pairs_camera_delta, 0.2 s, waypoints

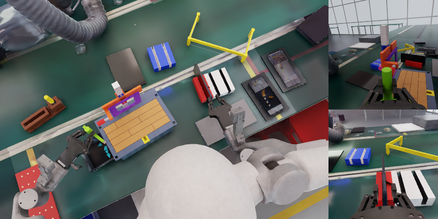R 197 -39 991, -35 -84 42, 94 -34 11, 25. L -252 76 841, 59 -78 22, 81 57 -15, 17. Camera 1037, 0 -29 -96

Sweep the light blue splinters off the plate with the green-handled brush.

R: rotation rx=+0.1 ry=-0.1 rz=+0.0 grip=+1 | L: position x=+0 y=-1 z=-2 rotation rx=+0.5 ry=-0.4 rz=-0.9 grip=-17
